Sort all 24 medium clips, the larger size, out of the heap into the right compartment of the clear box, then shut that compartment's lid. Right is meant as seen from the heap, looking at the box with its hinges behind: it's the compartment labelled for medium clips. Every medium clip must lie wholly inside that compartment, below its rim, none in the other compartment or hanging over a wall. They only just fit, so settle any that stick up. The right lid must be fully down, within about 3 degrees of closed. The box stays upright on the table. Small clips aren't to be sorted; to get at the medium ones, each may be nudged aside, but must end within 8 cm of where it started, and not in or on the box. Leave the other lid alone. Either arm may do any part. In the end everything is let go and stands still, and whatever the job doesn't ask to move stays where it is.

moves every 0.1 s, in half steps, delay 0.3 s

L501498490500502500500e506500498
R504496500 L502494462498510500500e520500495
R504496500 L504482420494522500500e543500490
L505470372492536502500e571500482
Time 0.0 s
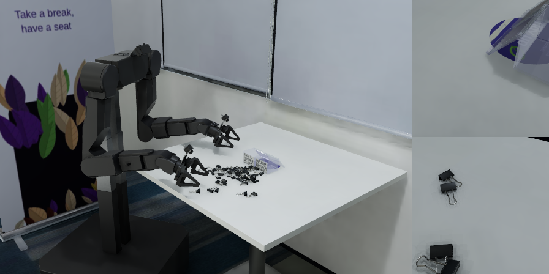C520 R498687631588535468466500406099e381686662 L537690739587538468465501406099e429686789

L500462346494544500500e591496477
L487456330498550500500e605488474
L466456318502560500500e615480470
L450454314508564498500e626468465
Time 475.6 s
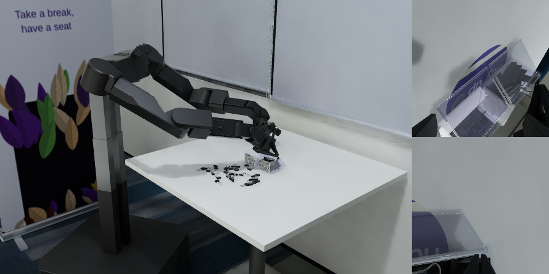C520 R579687690573567512547463420001e475632657 L574690732513556418550425456060e499646801

hold
hold
hold
R502496496
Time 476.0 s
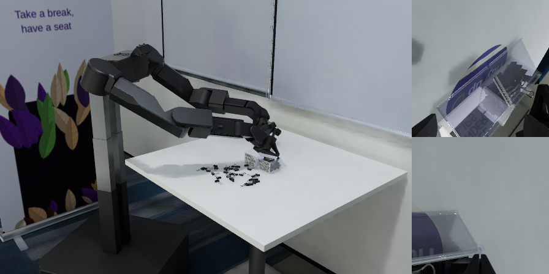C520 R580686690573567511547462420001e475632657 L574690732513556418550425456060e499646801

R502494496502500498500
R504496494
R504502492
R501506490
R500510492
R494508500
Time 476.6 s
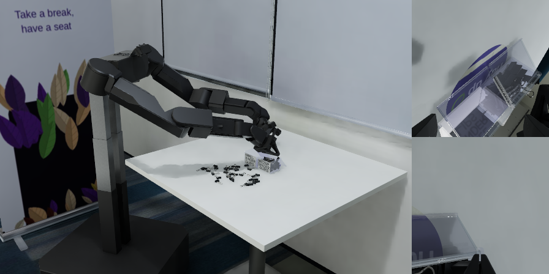C520 R580685690574566512547462420001e475632657 L574690732513556418550425456060e499646801

R490506505
R487504515
R485504515
R483514511
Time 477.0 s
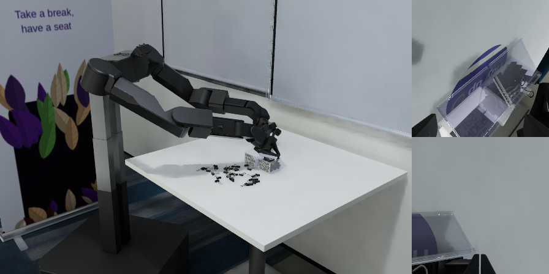C520 R581686689574566511546462420001e475632657 L574690732513556418550425456060e499646801

R482516509
R484512507
R486510507e495504490
R486512509e496502492
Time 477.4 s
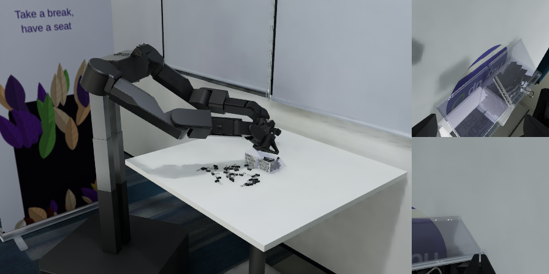C520 R579684692575565511546461420001e474633656 L574690732513556418550425456060e499646801

R486510507
R488500507
R486494507
R488502503
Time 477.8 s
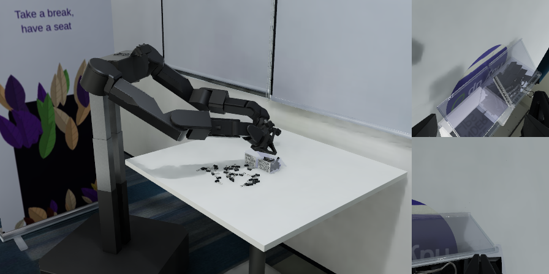C520 R577685693575565511546461420001e474634655 L574690732513556418550425456060e499646801

R492508502
R492512498
R492512498
R492512498
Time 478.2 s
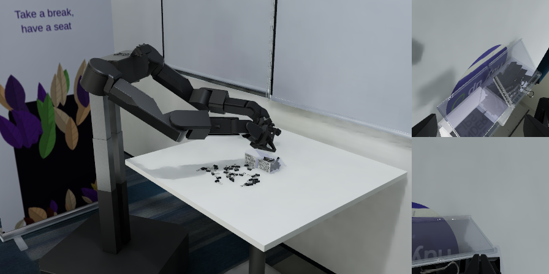C520 R577683694575565511546461420001e473634654 L574690732513556418550425456060e499646801

R492514498
R494510498
R498504498
hold
hold
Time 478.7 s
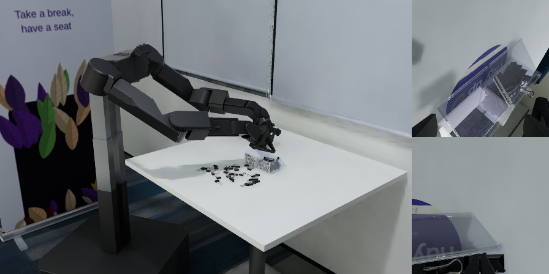C520 R576684694575566512546461420001e473635653 L574690732513556418550425456060e499646801

hold
R508498492
R515496485
R521498477
R523492479
R519486489498502500500
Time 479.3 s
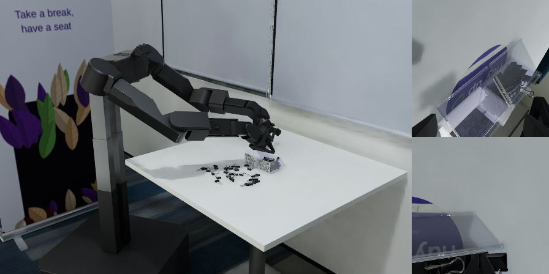C520 R576686693574566512547462421001e473635653 L574690732513556418550425456060e499646801

R516490499
R514494499
R512496495
R512496495
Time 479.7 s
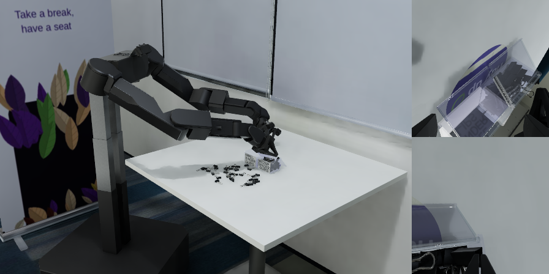C520 R578686689574566511546461420001e474632654 L574690732513556418550425456060e499646801

R512498499
R508496504
R506494506
R506490508
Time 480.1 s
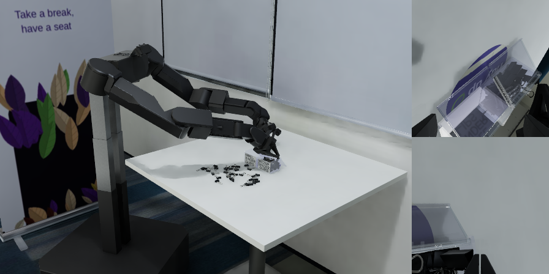C520 R580687687574566511546461420001e475631655 L574690732513556418550425456060e499646801

R504492506
R505490510
R507490510
R505490510
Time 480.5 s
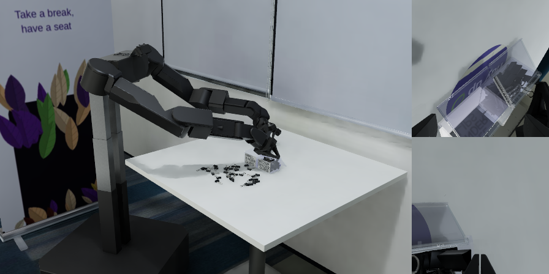C520 R580687686574567510546461420001e475631656 L574690732513556418550425456060e499646801

R502494504
hold
hold
hold
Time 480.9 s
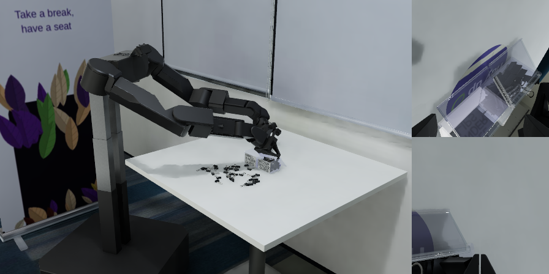C520 R581686688574566511546461420001e476630657 L574690732513556418550425456060e499646801

R500506498
R498508500
R496512498
R496514500
R494514500
R492516502
